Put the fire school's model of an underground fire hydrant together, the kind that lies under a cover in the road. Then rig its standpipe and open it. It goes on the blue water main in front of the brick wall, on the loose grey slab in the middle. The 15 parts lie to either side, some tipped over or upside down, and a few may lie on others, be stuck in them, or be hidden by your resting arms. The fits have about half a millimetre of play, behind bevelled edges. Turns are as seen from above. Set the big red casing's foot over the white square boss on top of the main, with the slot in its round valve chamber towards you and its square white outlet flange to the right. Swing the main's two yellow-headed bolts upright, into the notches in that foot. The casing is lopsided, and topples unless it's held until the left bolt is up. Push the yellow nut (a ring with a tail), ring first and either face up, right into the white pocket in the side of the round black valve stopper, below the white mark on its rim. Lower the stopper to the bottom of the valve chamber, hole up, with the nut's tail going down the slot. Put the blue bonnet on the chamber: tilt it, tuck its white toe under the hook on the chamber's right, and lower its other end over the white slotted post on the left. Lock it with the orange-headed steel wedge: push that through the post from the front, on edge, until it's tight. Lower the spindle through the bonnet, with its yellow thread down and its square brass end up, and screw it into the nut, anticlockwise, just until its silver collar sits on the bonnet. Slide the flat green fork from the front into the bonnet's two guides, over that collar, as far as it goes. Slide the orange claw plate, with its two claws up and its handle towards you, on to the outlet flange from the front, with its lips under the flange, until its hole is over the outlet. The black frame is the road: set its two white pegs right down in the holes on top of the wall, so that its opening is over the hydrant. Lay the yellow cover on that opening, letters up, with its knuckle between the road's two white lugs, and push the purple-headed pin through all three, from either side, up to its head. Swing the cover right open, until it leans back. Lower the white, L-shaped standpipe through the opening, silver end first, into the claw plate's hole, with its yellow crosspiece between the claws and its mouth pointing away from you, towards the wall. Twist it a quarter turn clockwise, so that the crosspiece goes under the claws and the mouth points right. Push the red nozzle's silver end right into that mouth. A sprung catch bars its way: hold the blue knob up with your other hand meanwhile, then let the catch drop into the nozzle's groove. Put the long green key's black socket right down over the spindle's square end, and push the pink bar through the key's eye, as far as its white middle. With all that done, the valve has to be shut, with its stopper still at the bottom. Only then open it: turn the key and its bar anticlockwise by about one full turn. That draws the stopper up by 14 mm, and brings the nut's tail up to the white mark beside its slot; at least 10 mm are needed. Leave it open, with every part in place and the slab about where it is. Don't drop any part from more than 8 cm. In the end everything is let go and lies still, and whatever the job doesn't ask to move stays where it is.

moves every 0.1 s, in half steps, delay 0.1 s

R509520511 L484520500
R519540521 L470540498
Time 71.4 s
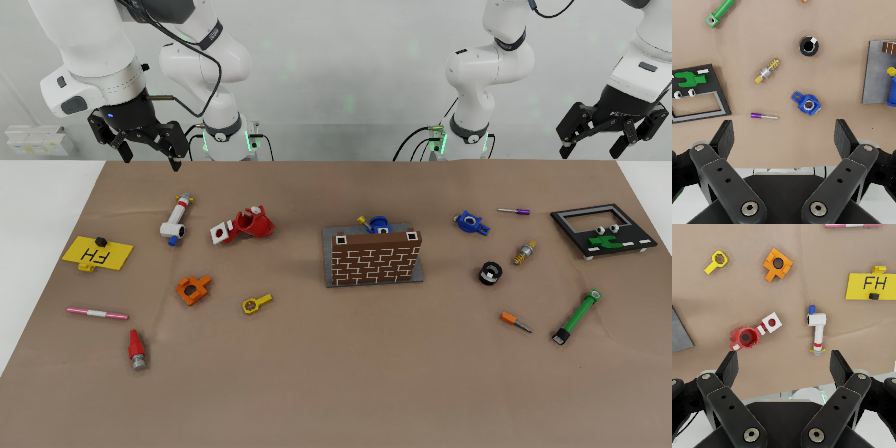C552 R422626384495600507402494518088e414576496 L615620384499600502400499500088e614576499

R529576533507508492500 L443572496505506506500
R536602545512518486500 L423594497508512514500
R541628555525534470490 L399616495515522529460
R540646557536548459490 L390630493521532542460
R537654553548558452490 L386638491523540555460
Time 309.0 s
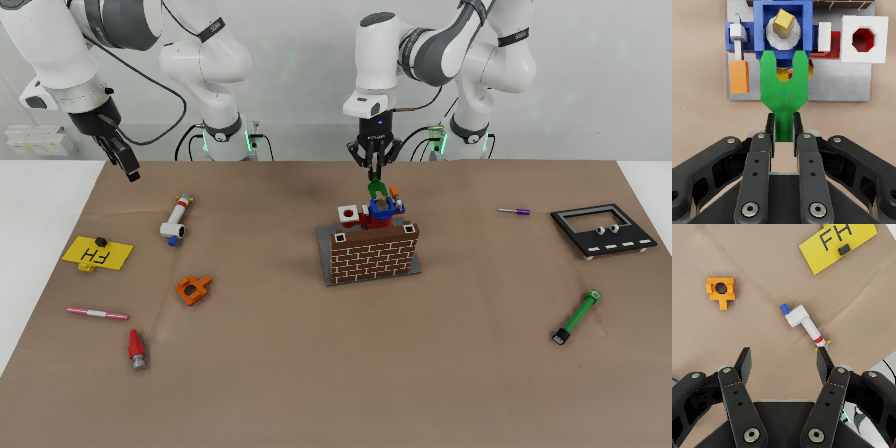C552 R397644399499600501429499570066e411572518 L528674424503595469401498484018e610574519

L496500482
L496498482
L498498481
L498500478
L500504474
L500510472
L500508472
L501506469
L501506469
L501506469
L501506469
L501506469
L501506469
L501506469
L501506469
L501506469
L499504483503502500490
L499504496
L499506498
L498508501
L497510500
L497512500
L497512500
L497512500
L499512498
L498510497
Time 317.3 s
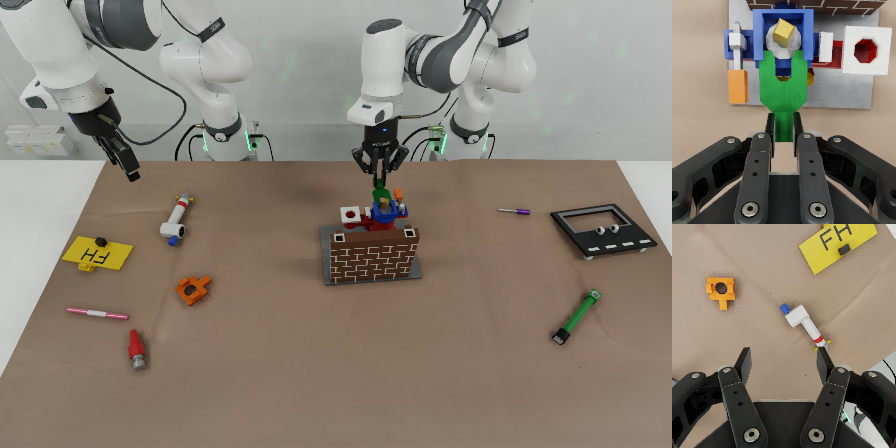C552 R397644399499600501429499570066e411572518 L530675420503595469401500489018e610574517

L503500490502508496490
L503500488500506497490
L502498486
L502498483500504500490
L501500479500504503490
L504500476501506502490
L505502473501508502490
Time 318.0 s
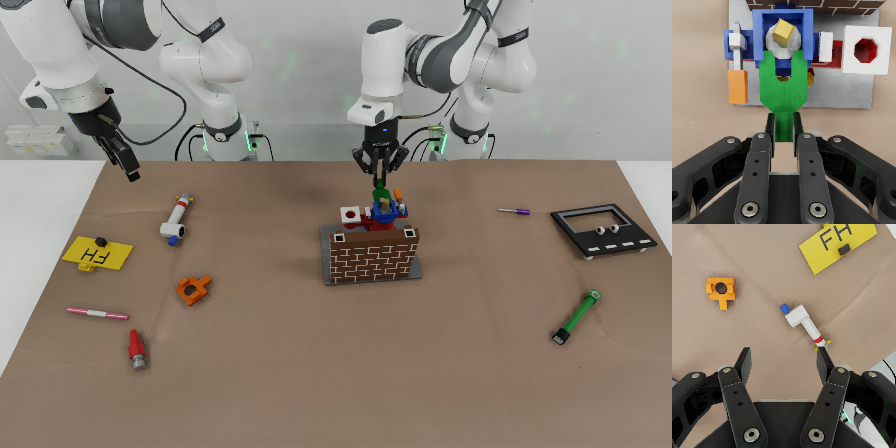C552 R397644399499600501429499570066e411572518 L530675420503595469401500489018e610574517

L503502472500508500490
L503504472502508499490
L500502472500506497490
L499502470
L500500467502500499490
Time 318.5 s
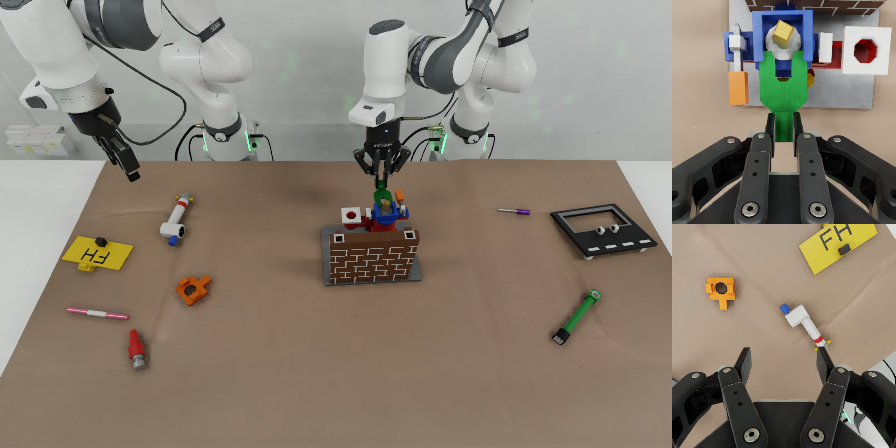C552 R397644399499600501429499570066e411572518 L531675419503595469400500492018e610574517

L498500466
L497500461501498502490
L497502461501496504490
L498502458
L498504458501500502490
L496502460
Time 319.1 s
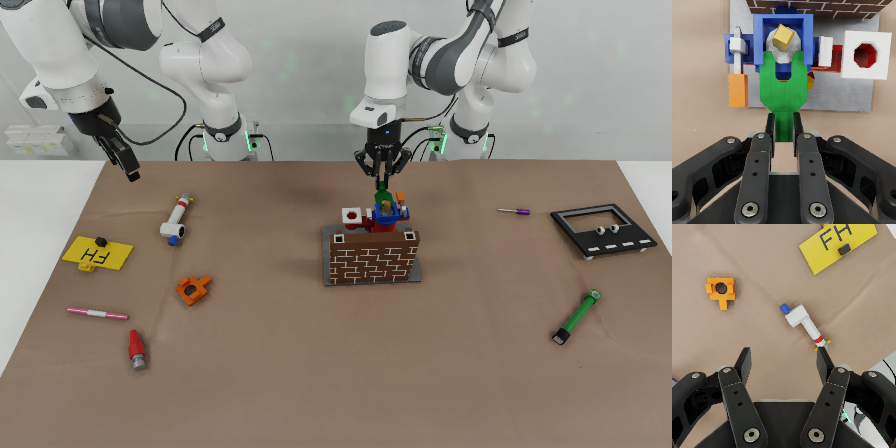C552 R397644399499600501429499570066e411572518 L532675417503595469400500491018e610574517

L496500460
L497502461
L497502464
L495502465
L497502467
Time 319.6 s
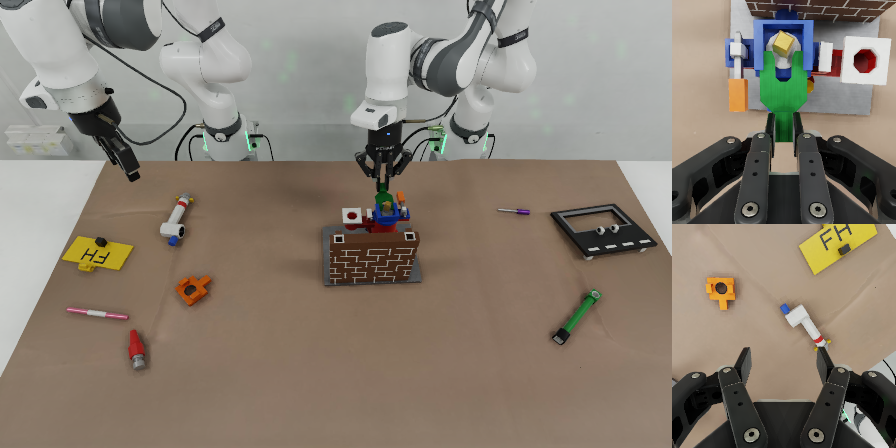C552 R397644399499600501429499570066e411572518 L532675416503595469400500491018e610574516

L496502470
L495502471
L496502472
L496502475
L496502475
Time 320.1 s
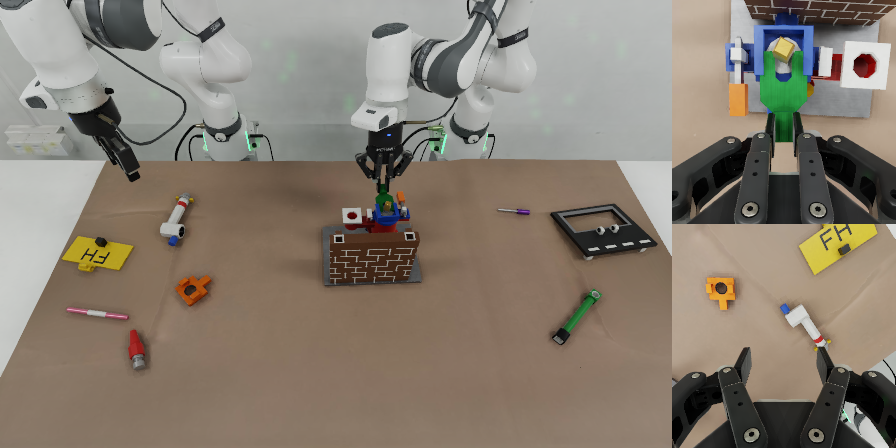C552 R397644399499600501429499570066e411572518 L532675415502595469400500491018e609574515

L494502477
L495502478
L494502479
L495502481
L494502482
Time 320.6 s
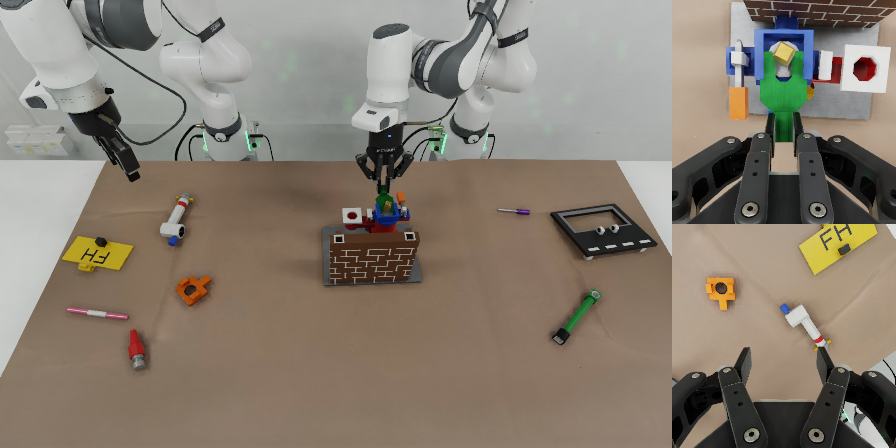C552 R397644399499600501429499570066e411572518 L532674414502595469400499491018e609574515

L493502485
L493502488
L494502492
L492502499
L494502505
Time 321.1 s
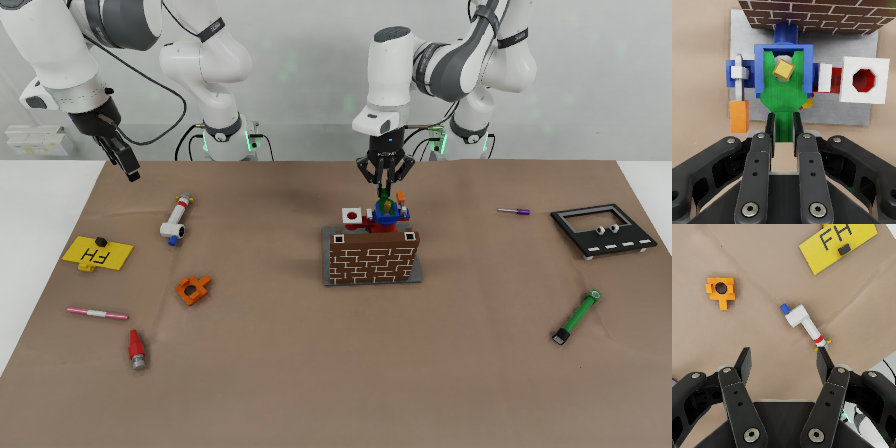C552 R397644399499600501429499570066e411572518 L532674411502595469400499491018e608574513

L493502508
L493502508
L494502518
L497500528500500500490
L497500528500500500514
L497500528500500500513
L497500528500500500513
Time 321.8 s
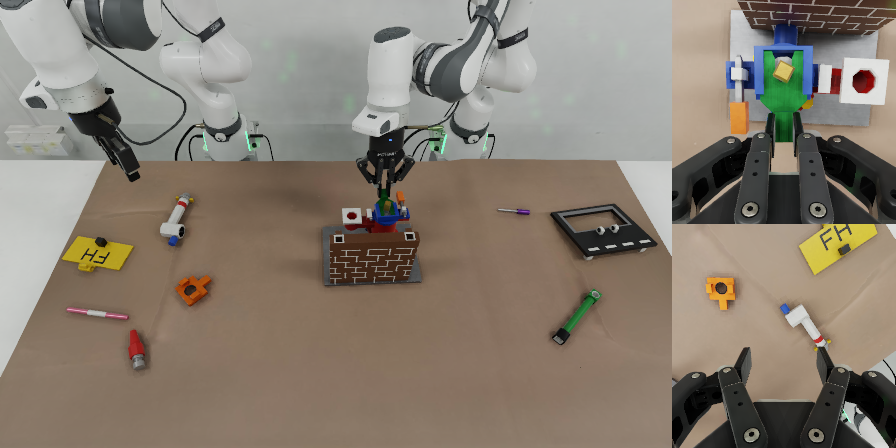C552 R397644399499600501429499570066e411572518 L532675411502595469400500491022e608574513

L498500527500498500505
L502498522
L505496516
L507492512
L507490509
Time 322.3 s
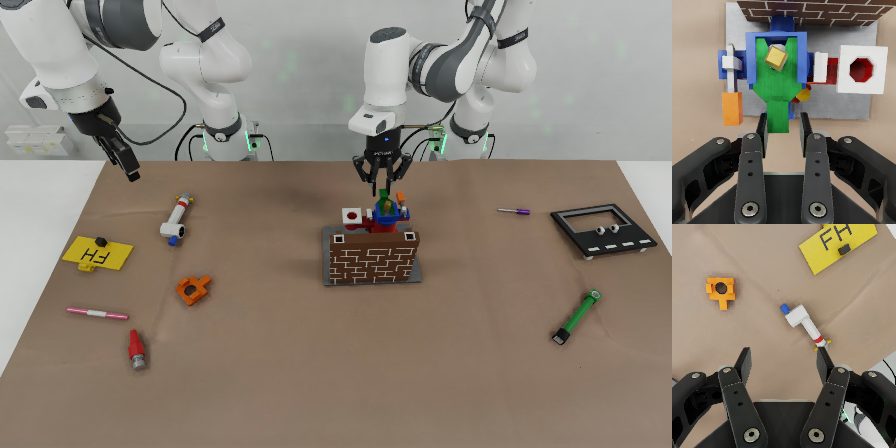C552 R397644399499600501429499570066e411572518 L531676413502595470400500492031e608574513

L509490508
L508492507
L507494505
L504500515500502500500
L501504524500504500500
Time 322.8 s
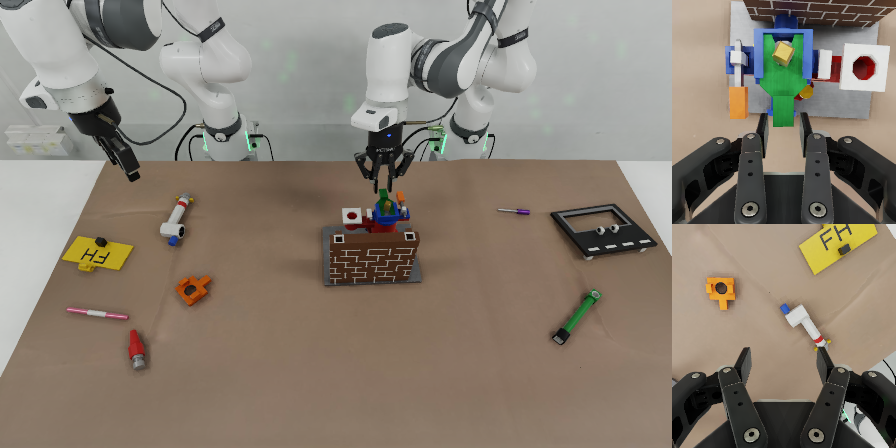C552 R397644399499600501429499570066e411572518 L532674415502595469400499491031e609574516

L500506533500506500500
L499506537501508502500
L497504538501508502500
L497504538500510503500
L494504528501508504500
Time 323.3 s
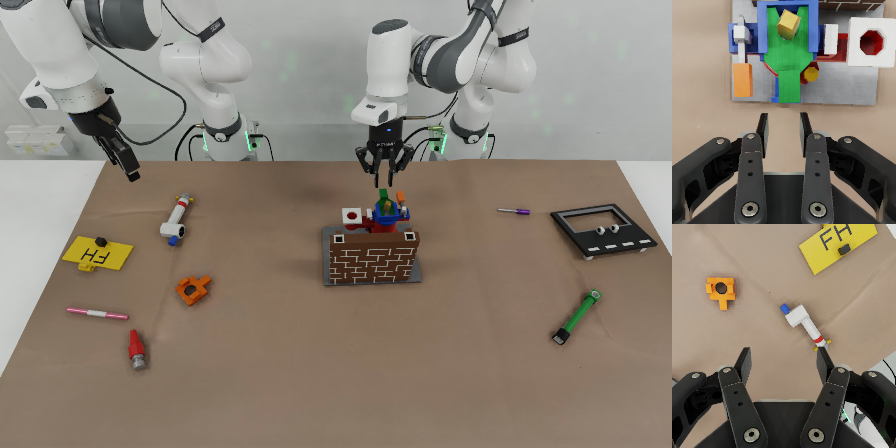C552 R397644399499600501429499570066e411572518 L533675420503595469400501494031e611573519

L492502516501506504500
L492502506501504504500
L488502502501504504500
L487502500501504504469
L487502500501504504469
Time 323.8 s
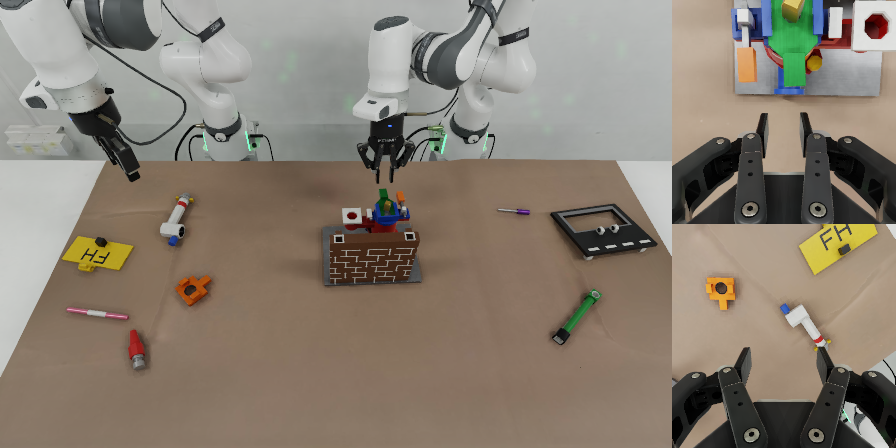C552 R397644399499600501429499570066e411572518 L534675423502595468400501495030e613573522

L489502499502504503472
L493502498501504502487
L498502497
L499502496
L500502497
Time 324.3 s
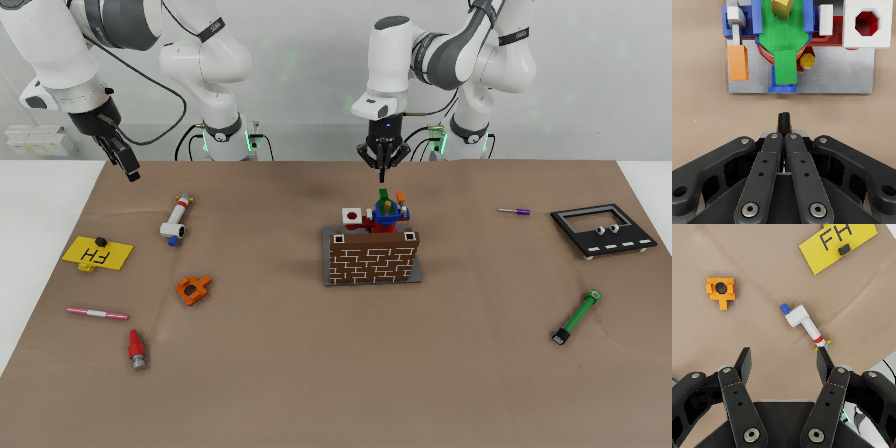C552 R397644399499600501429499570066e411572518 L532675424500595468400499496000e613573522

L502502496
L502502496
L502502496
hold
hold
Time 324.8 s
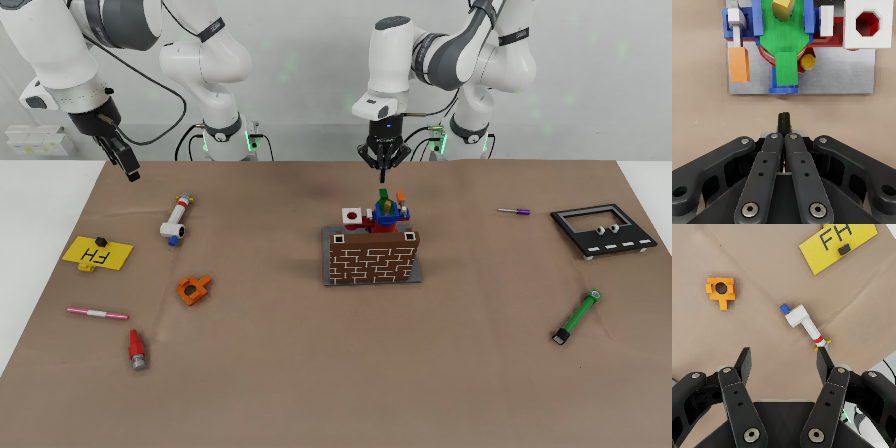C552 R397644399499600501429499570066e411572518 L532675423500595468400499497000e613573522

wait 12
L498502494
L497500487
L499500486
L499498483
L498496478
L497496480
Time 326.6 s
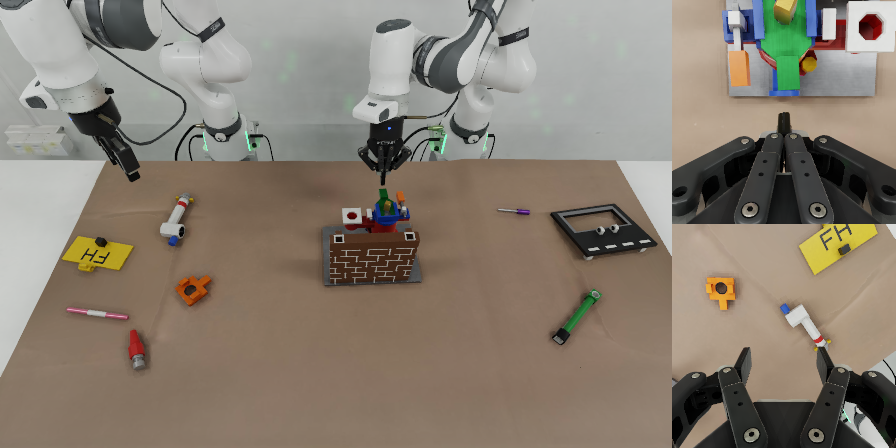C552 R397644399499600501429499570066e411572518 L533676422500595469400499496000e612573521

L495494478
L496494475
L494494477
L495494474502500499500
L496494472
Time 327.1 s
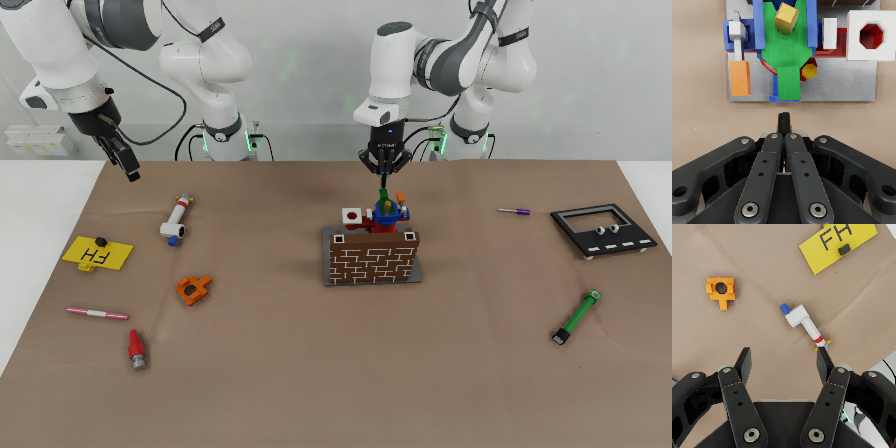C552 R397644399499600501429499570066e411572518 L533677420500595469400499496000e611573520

L496494475
L497494480
L496492485
L497492490
L498492491
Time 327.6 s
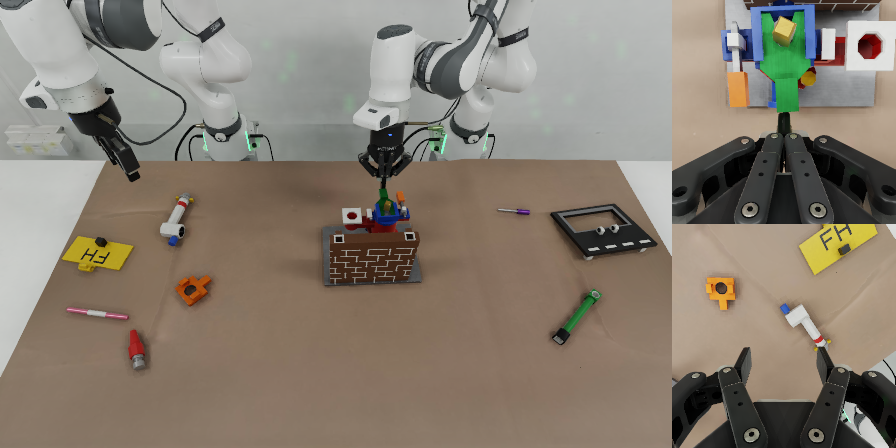C552 R397644399499600501429499570066e411572518 L532677418500595469400499496000e610574518

L499494493
L499496496
L499496496
L499496496
L499496496
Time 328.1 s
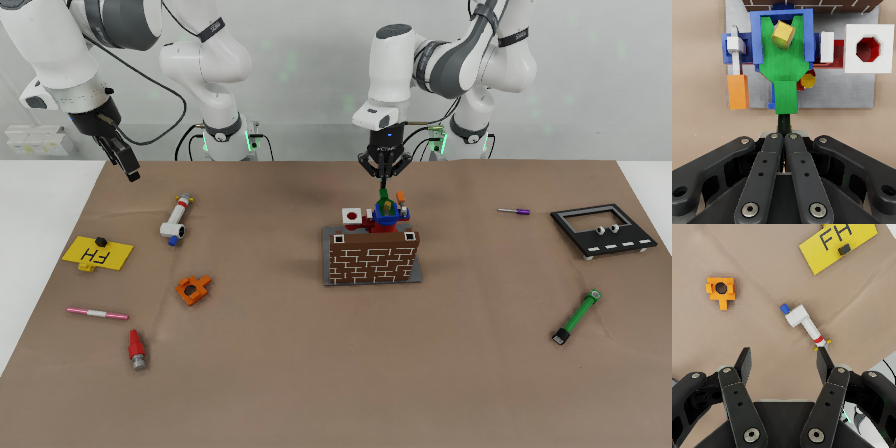C552 R397644399499600501429499570066e411572518 L532676417501595470400499496000e610574517

L499498496
L499498496
L499498496
L499498496
R518518496 L498480517
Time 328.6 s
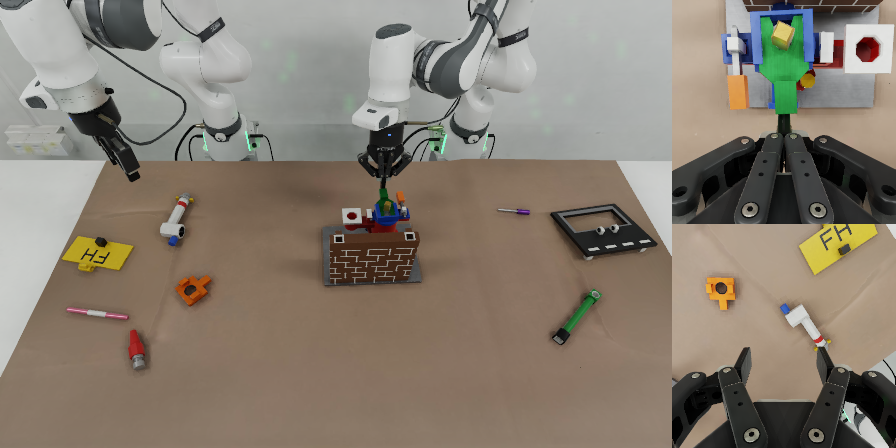C552 R397644399499600501429499570066e411572518 L532676417501595470400499496000e611574517

R535538493 L497462535
R554558491495476504500 L508436565500500500500
R567570488493454508500 L525414593
R568572489491428515500 L585428591502488506500
R562566494489410521500 L639450579500478510500
R552558497488402527472 L683490551500468516500
